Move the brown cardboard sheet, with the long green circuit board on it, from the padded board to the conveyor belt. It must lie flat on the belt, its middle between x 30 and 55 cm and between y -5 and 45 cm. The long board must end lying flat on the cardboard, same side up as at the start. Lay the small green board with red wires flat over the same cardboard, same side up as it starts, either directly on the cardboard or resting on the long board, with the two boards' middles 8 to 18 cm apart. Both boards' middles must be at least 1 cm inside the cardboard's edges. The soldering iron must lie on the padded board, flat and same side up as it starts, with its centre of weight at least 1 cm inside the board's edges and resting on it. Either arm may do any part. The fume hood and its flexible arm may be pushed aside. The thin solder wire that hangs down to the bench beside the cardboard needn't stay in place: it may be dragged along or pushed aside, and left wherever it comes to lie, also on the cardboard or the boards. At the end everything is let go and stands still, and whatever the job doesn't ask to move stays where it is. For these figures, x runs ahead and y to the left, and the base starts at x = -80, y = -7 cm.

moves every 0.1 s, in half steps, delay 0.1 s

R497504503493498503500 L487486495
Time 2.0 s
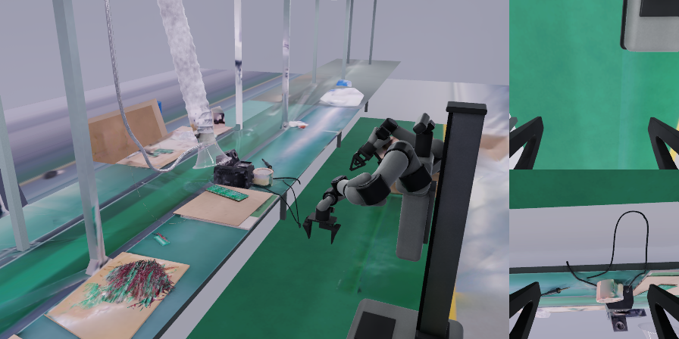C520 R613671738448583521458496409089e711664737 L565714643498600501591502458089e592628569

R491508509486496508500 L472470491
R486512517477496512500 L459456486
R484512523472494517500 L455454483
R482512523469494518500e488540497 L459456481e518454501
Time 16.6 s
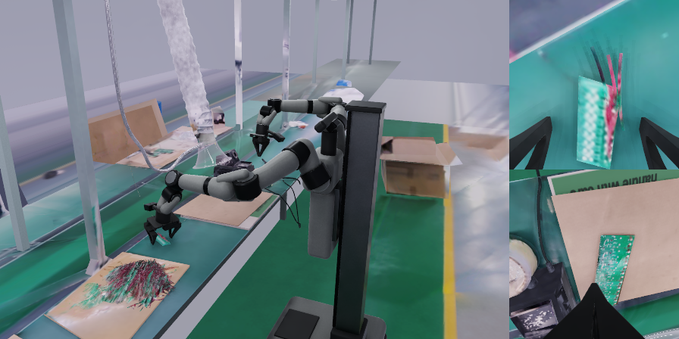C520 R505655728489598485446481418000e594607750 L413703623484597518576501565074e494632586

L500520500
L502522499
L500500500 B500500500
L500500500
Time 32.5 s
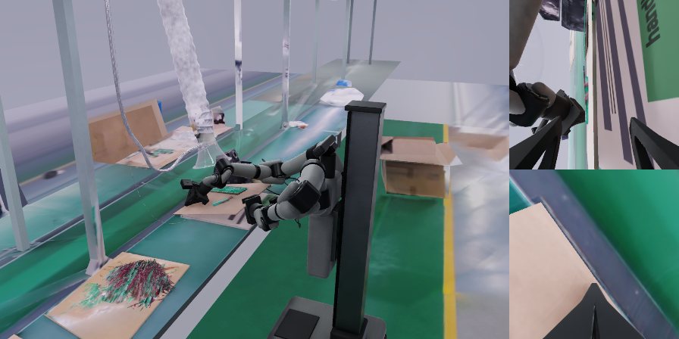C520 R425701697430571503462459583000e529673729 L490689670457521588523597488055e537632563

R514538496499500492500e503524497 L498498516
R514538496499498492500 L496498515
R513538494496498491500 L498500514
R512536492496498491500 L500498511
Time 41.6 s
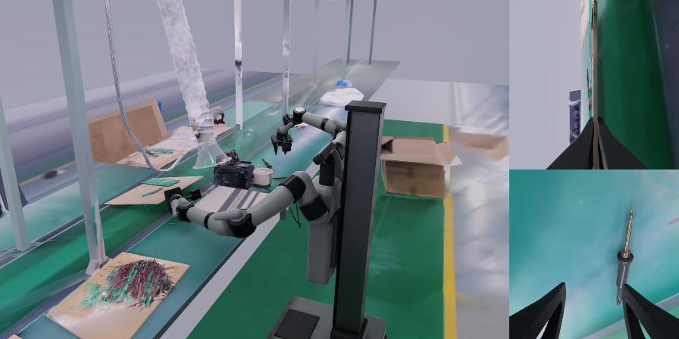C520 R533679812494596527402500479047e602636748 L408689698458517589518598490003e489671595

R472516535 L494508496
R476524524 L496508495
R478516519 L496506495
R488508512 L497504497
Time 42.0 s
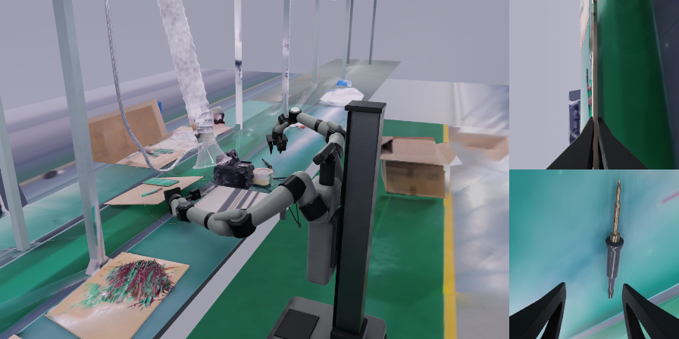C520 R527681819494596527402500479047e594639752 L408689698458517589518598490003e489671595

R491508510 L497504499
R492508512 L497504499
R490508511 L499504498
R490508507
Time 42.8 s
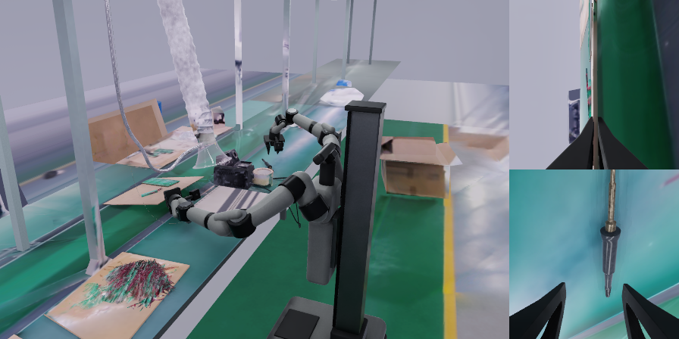C520 R525683823495596527402501479047e586641753 L407690698457517589519598490003e489671595

R487496499
R495498498
hold
hold
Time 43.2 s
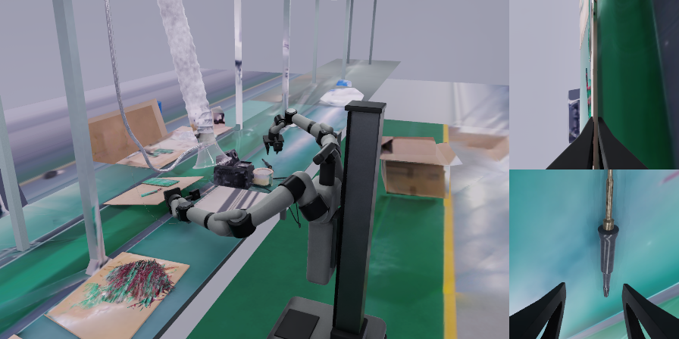C520 R524683823495596527402501479047e584641753 L407690698457517589519598490003e489671595

R493514503501498502500 L501502502494500501516
R487532506501496502500 L501502502489502500516
R484546507500496500500 L503494503488504503530
R478550505500494500500 L506480508489504505520
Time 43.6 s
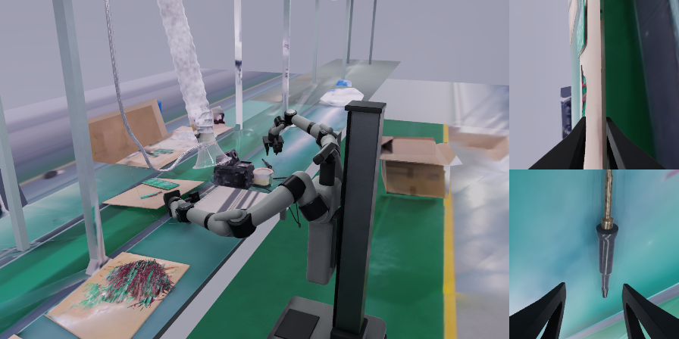C520 R523686825494596528402500478047e584642754 L407694696456524587521596484021e489670595

R480544505 L507478510489506505528
R486540504 L507480510489506505519
R489532505 L505482511491506504529
R491526504 L508482512491506504520
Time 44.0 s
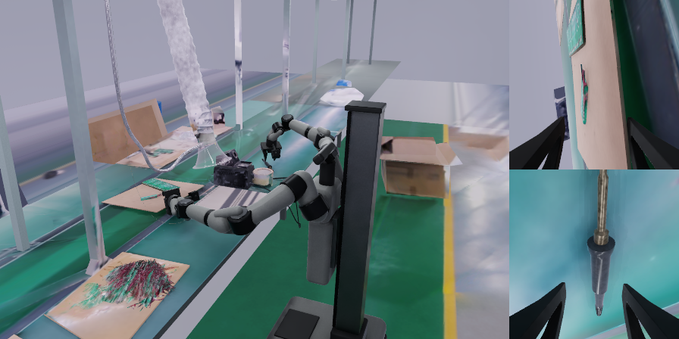C520 R520694826493596528403500476047e582646755 L406694696457532584520595474056e489668595

R494526505 L508482512489504505529
R496528506 L508482514489506505519
R494528505 L517486494494506505511
R494526505 L526486475
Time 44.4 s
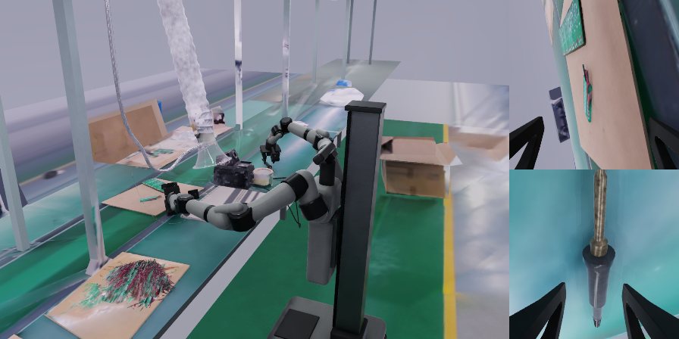C520 R520698827493596528403500475047e581648756 L406692695457538582518592467088e490665595

R495516502 L529482467
R498508501 L523478472
R499504503 L523476483
L521478497504504500500
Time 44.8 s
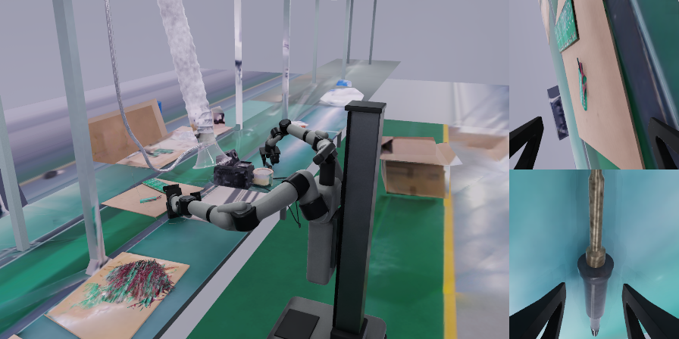C520 R519701828493596528403500475047e580649756 L409692688457540581518592465089e493662589

R498502501500500500460 L519472503505504502500
R497504499500498500460 L518468507505506502500
R500502500500500500469 L516466506505506502500
R500502500500500500484 L514468507505504502500
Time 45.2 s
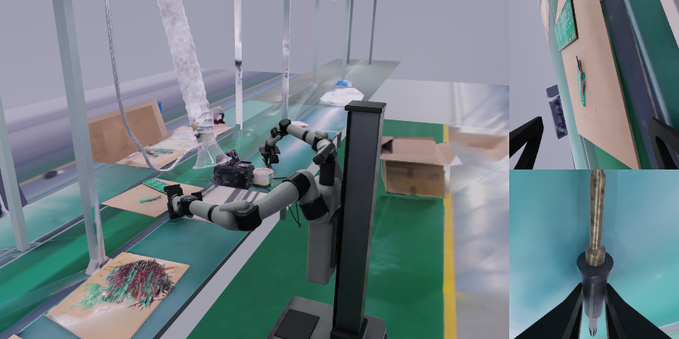C520 R519700828493596528403500475018e580649756 L411691685457540581519592465089e494660587

R500502500500500500484 L516468511505506502500
R502502499500500500484 L518470512503506503500
L517472508503506503500
L515474509503506503500
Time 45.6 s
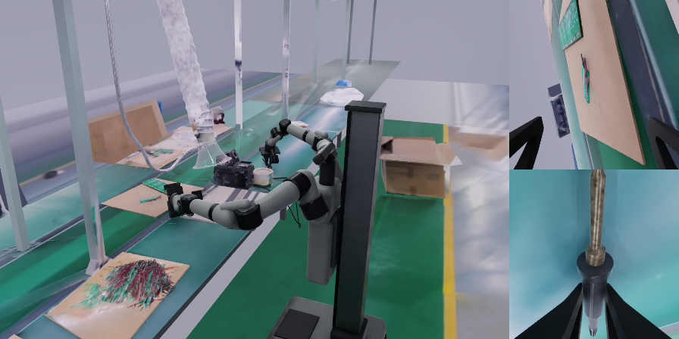C520 R519701828493596528403500475017e580649756 L411689684457540581519592465089e495658586

R497504499 L514478511503504503500
L514480516505506502500
L513482518505506502500
L512482517505506502500
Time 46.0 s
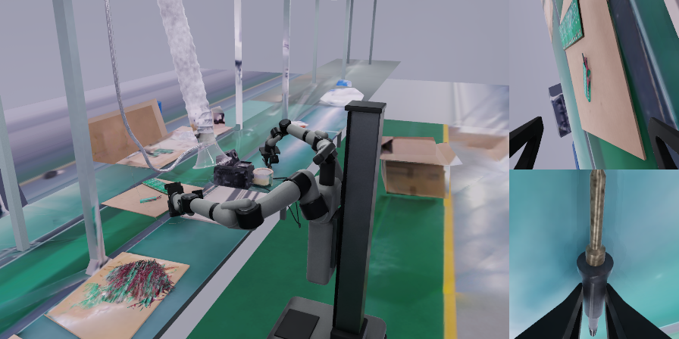C520 R519701828493596528403500475017e580649756 L412688683457540581518592465089e496658585

L511480515505504502500
L508486512
L507488510
L502496505
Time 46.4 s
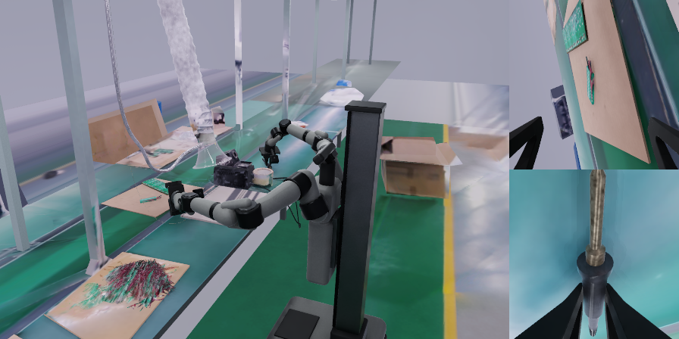C520 R519701828493596528403500475017e580649756 L413686684458539582518592466089e496657585

L502498505
L502498504
hold
hold
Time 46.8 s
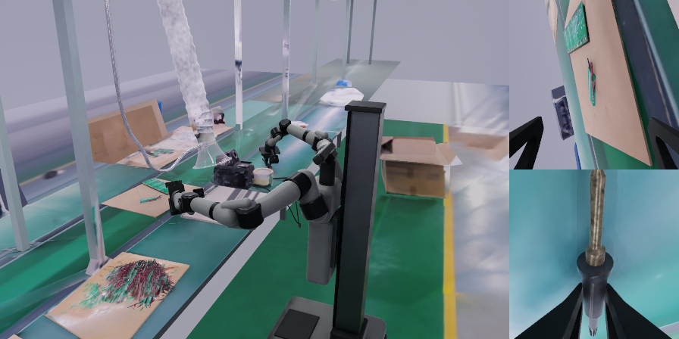C520 R519701828492596528403500475017e579649756 L413686684458538582518592466089e496657585

hold
R504478500 L514494487
R507452501 L527488473
R509426505 L530486458
R502412504 L524492452
R499428498 L522496462
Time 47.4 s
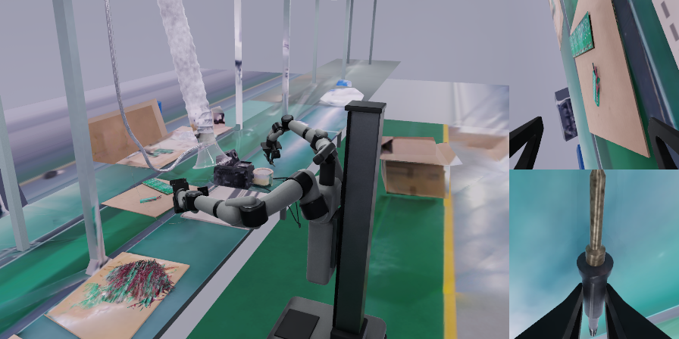C520 R521692829493596528403500476017e578647756 L419682681459537583517593467089e500653580

R514446483 L525492463
R530450469 L529492461
R535446476 L525494463
R545448473504506505490 L521494464
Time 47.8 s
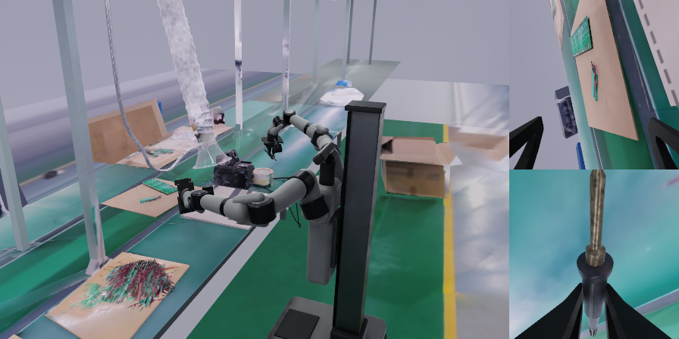C520 R523684824494596526404501473017e580641753 L425679674459537583517593467089e507648575

R551472458503506503490 L525496467
R560484452501506502490 L527494466
R545478473502506504490 L515496474
R534478468502506504490 L515496474
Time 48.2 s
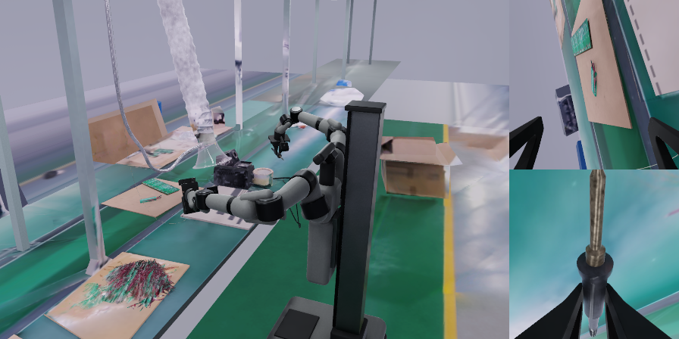C520 R532680816494596527403501476017e596634748 L429677668458537583517593467089e513644571

R531488447 L523496472
R533490431500502500490 L527494468
R529482463503506503490 L515496474
R518484461503506501490 L515498474
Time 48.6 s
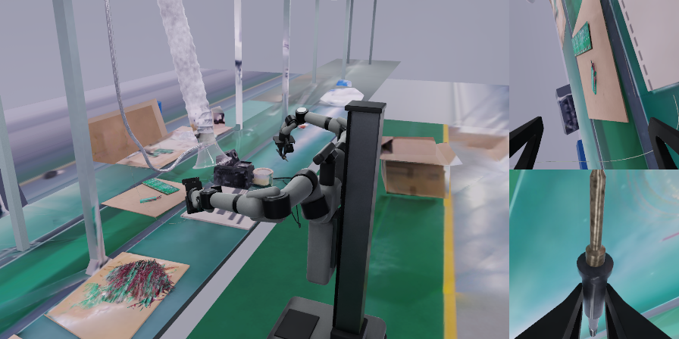C520 R537679805494596527402500478017e608632742 L434675664458537583517593467089e518641569

R507494442 L522498471
R503496424502504499490 L528494465
R506488454 L515496474
R502488455 L511498480
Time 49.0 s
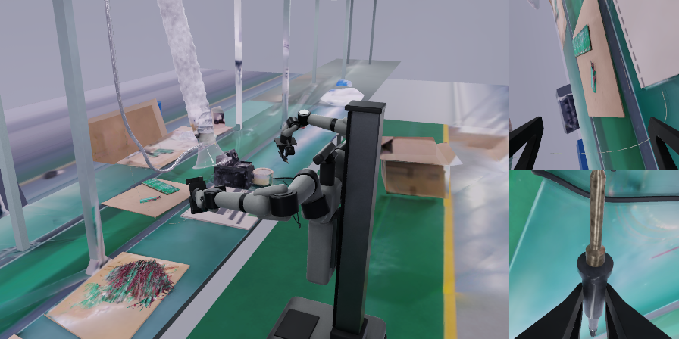C520 R537678794494596528402500481017e616631738 L438673660458537583517593467089e523638567

R495494445500506500490 L513500481
R487496427499504498490 L518498477
R495494454 L509500481
R495494454 L504506489
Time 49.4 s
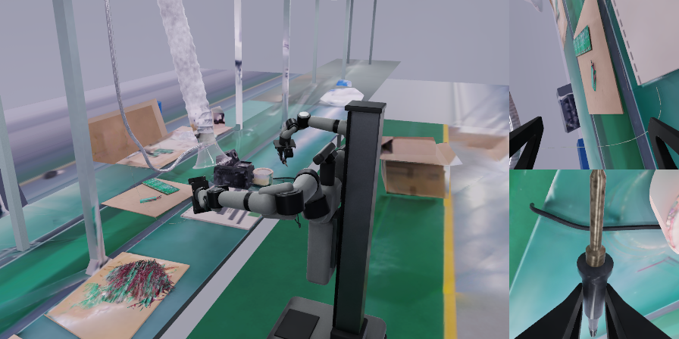C520 R535678782495596528401500484017e620631735 L441671657458537583517593467089e527637566

R494498443500506500490 L503508497
R486498425500504500490 L501508497
R494496452 L498506496
R494496457501504497490 L498506496
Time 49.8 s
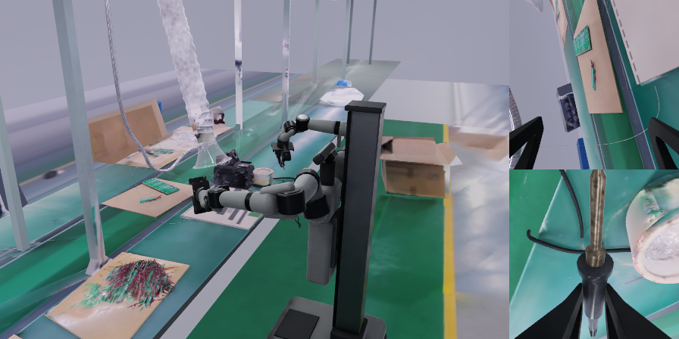C520 R532678771495596528401499486017e622631733 L441671656458537583517593467089e528637565

R487500447499508498490 L498506496
R478502427 L498506496
R486500449 L498504496
R483500453501502497490 L499504498
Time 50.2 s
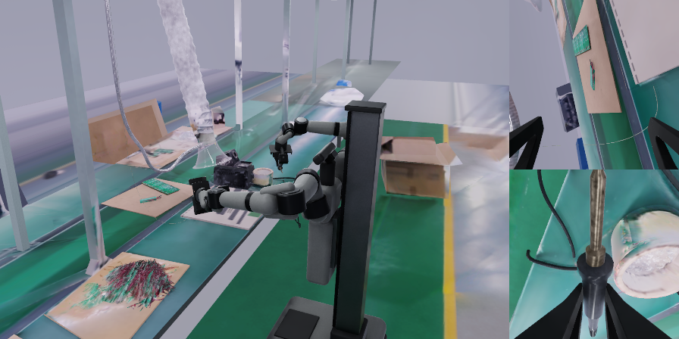C520 R529678761496596528401499489017e622631733 L441671656458537583517593467089e528637565

R477502444501508497490
R469504426
R482502449501500497490
R480504456501504497490
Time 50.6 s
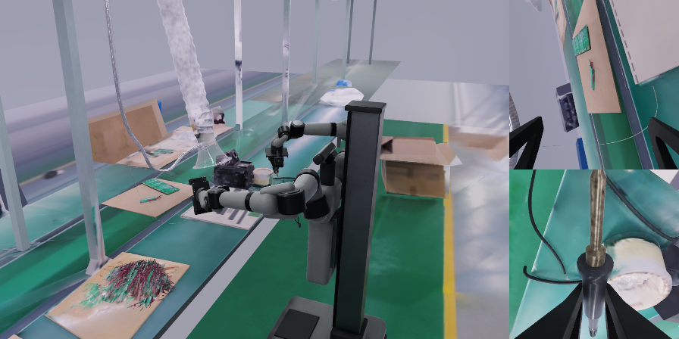C520 R524678750497596528400499493017e618630734 L441672656458537583517593467089e528637565

R472506447499506498490
R462508429501502497490
R476504452e465494514
R477502453501502497490e461492511
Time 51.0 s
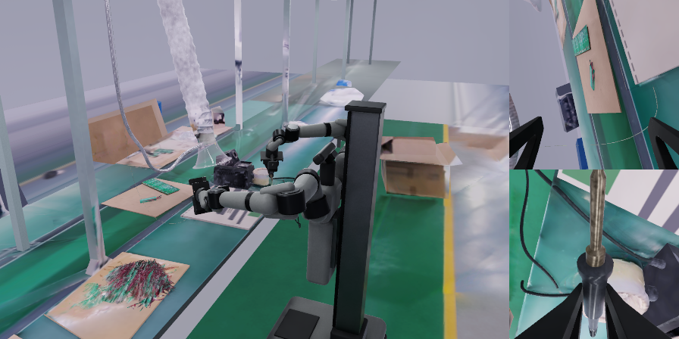C520 R518680740498596528400499497017e611628736 L441672656458537583517593467089e528637565

R469504450499506498490
R461506437501504497490
R475504454
R475502454501500497490
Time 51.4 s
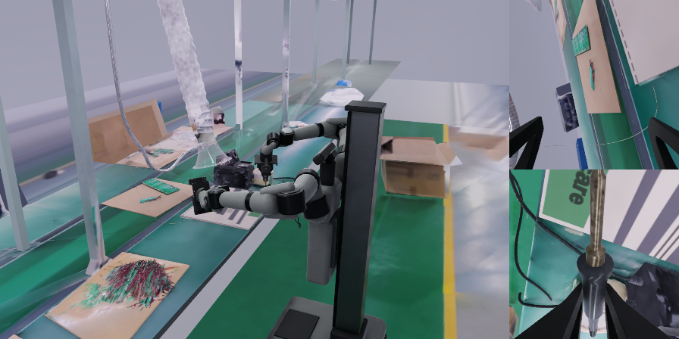C520 R512681731499596528400499501017e601625738 L441672656458538583517593467089e528637565

R468500444499504498490e444474481
R460502430499504498490e429468475
R471500456
R470502457503502501490
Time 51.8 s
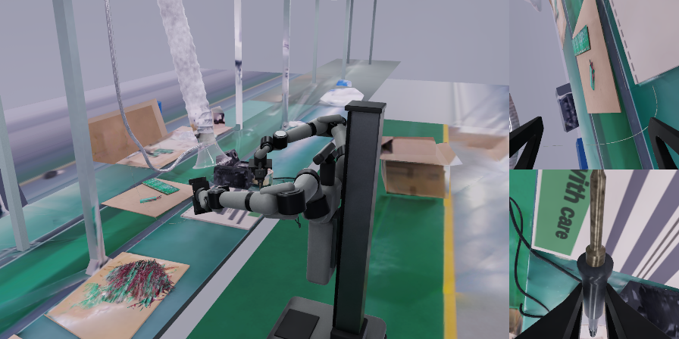C520 R506682720501596528400500503017e589621736 L441672656458538583517593467089e528637565

R466504449500506500490
R457506434502504499490e427478465
R472504451e453478464
R472510458
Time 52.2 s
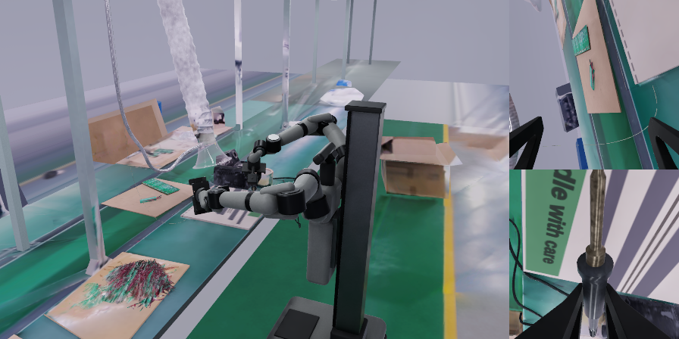C520 R500684711502596528400500507017e578619733 L441672656458538583517593467089e528637565

R466520454500504500490
R473520459
R479534463e456500476
R474544470e453504477
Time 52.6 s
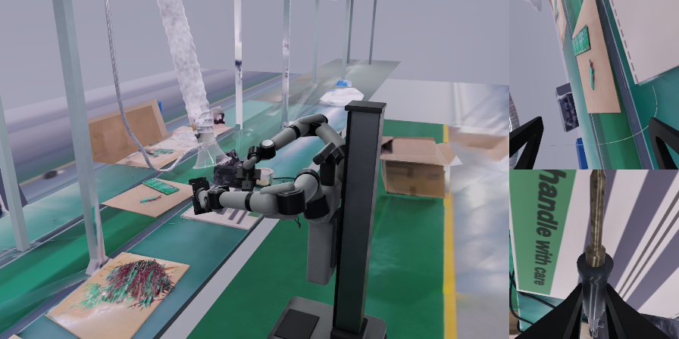C520 R494688703503596528400501509017e567618728 L441672656458538583517593467089e528637565

R478550475
R485548476
R492536492
R499528498
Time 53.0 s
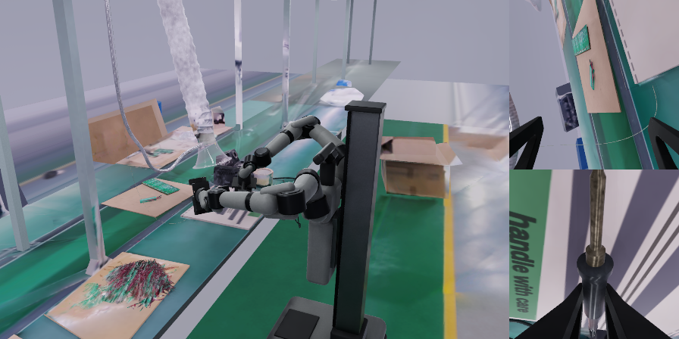C520 R490696699502596528400500508017e560620726 L441672656458538583517593467089e528637565

R500514500
R502504499
R502500499500500500522
R500500500500500500522
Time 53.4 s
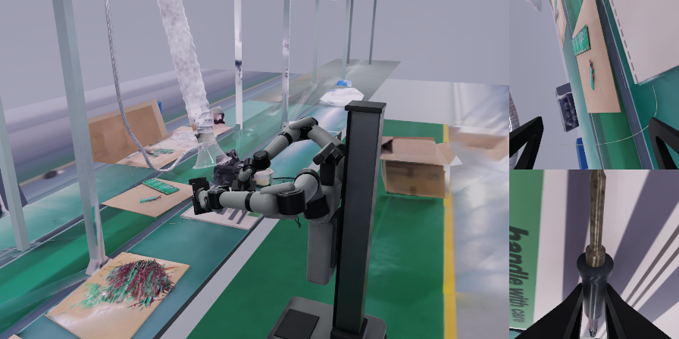C520 R490699699502596528400500509018e558621726 L441672656458538583517593467089e528637565

R501498502502502499521
R503496501502502499506
R504478500
R504460498
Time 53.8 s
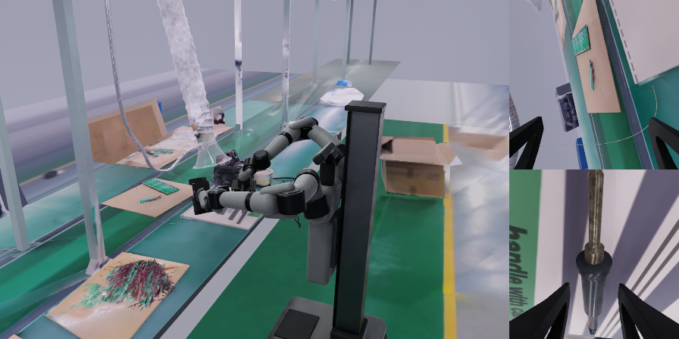C520 R490698699502596529400500509040e559621726 L441672656458538583517593467089e528637565

R512442497
R517432499
R513454501e538474483
R518464496e537476479
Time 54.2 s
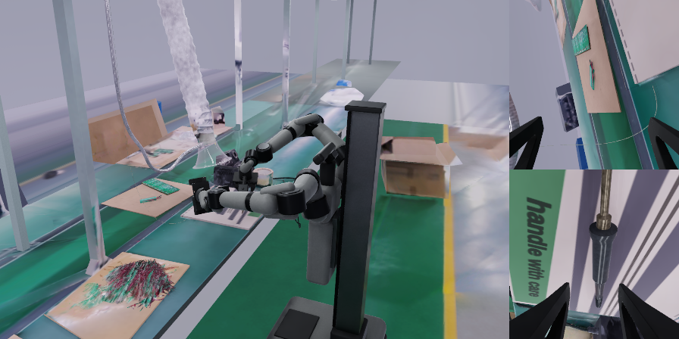C520 R492688699503596529400500510040e564617724 L441672656458538583517593467089e528637565

R519464498
R519462498
R519468498
R515476495
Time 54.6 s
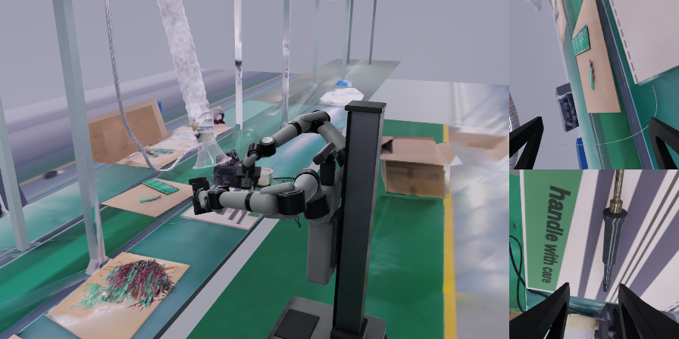C520 R495682699503596529401500510040e570613721 L441672656458538583517593467089e528637565

R513480494e527486481
R513484494e525486478
R506482499
R504486500
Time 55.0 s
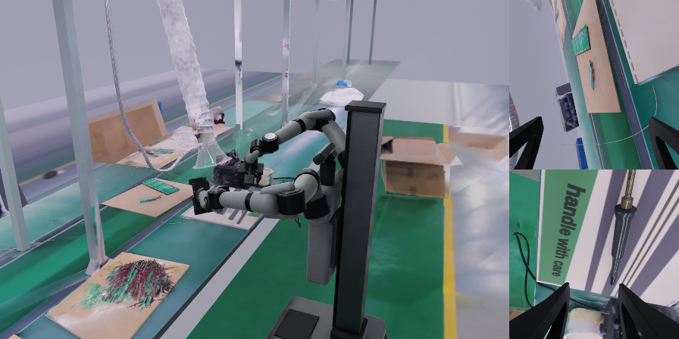C520 R498678697503596529400500509040e574611719 L441672656458538583517593467089e528637565

R506490499
R507488501
R508488499e520490482
R508492499e518492481
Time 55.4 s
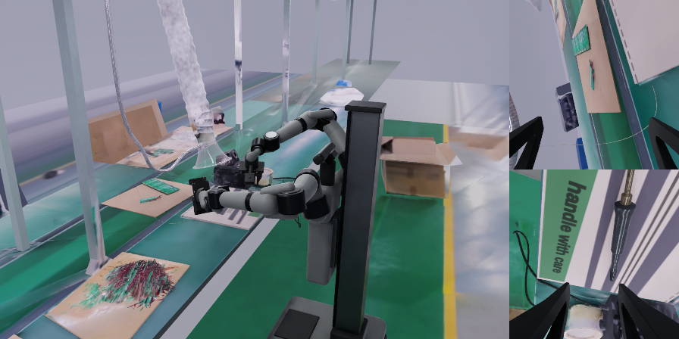C520 R498676698503596529400500509040e576610718 L441672656458538583517593467089e528637565

R501494502
hold
hold
hold
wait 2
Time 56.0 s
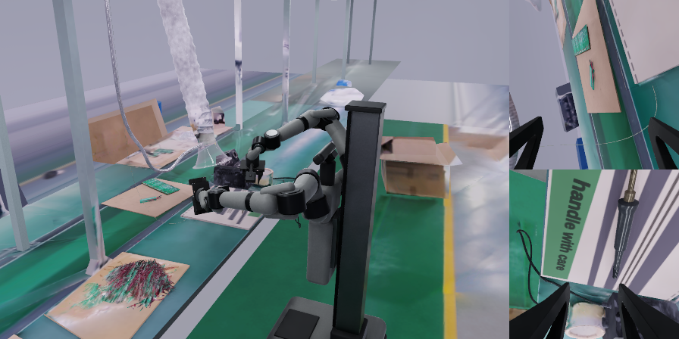C520 R499675698503596529400500510040e578609716 L441672656458538583517593467089e528637565

hold
hold
hold
hold
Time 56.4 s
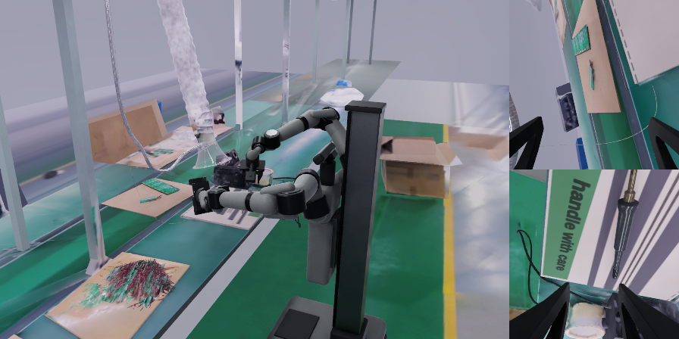C520 R499675698503596529400500510040e578609716 L441672656458538583517593467089e528637565

hold
hold
hold
hold
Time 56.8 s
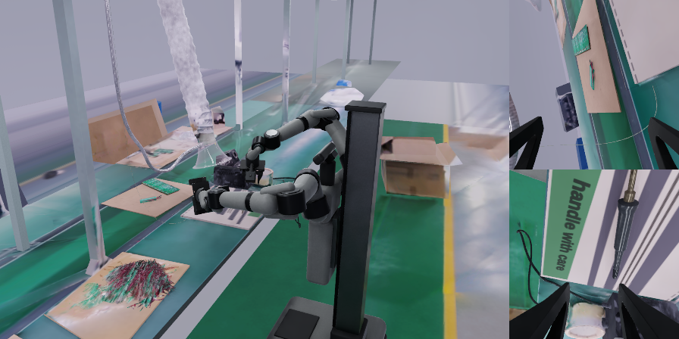C520 R499675698503596529400500510040e578609716 L441672656458538583517593467089e528637565

done
